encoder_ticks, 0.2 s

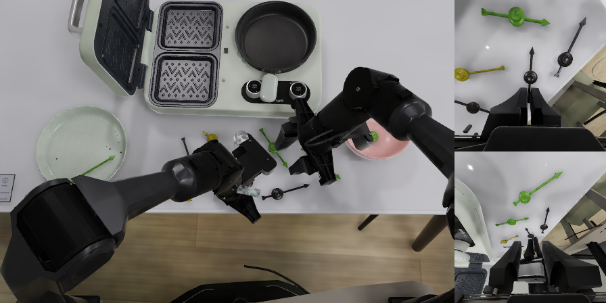R joints 21 100 -63 32 59 76, 271 -85 83, -15 45 -88, -95 -30 1, 35. L joints -51 109 -61 -2 36 5, 228 17 13, 9 -12 -99, -81 -58 0, 2. Camera 2 -4 857, 34 4 -94, 0 -100 -4
2282,3189,1327,2413,2720,2917,35,1470,3293,1359,2020,2454,2105,2

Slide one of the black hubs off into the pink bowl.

2310,3192,1324,2415,2708,2941,37,1480,3258,1379,1995,2445,2160,0
